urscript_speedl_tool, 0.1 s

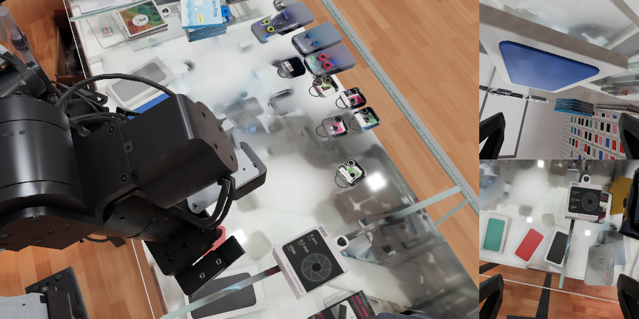R -40 440 151, 36 91 20, 56 -4 -82, 98. L -236 661 457, 51 64 57, -81 16 56, 97. Camera 874, 0 89 46, 100 0 0

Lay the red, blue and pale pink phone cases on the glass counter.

speedl(in_tool([-0.085, -0.097, 0.051, -0.06, -0.19, -0.72]), a=5) # right
rq_move(0) # right
speedl(in_tool([-0.032, -0.022, 0.015, -0.27, 0.18, -0.62]), a=5) # left
rq_move(0) # left
